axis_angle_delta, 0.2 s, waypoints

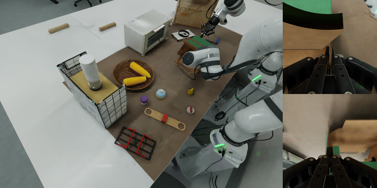R 554 -166 105, 10 68 -73, -99 13 -2, 1. L 380 68 66, -13 -83 -55, -99 12 4, 4. Camera 241 956 716, 35 -45 -82, -73 -68 6

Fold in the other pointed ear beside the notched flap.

right position: 3.5 -0.2 -1.8; rotation: -0.73 0.67 0.11 1.9; gripper: 0.0
left position: -0.2 0.2 -0.5; rotation: -0.04 0.64 -0.77 0.5; gripper: 0.0
